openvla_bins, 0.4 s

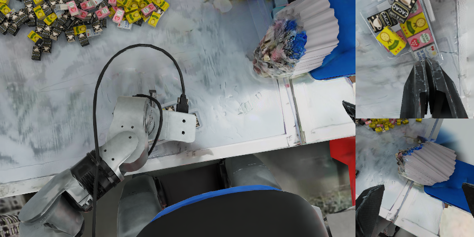R 285 -44 631, -47 -58 67, 82 -56 9, 82. L -56 24 801, 6 16 98, -7 98 -16, 0. Camera 834, 0 -15 -99

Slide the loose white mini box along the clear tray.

128 128 128 128 128 128 255 125 130 128 128 139 186 0
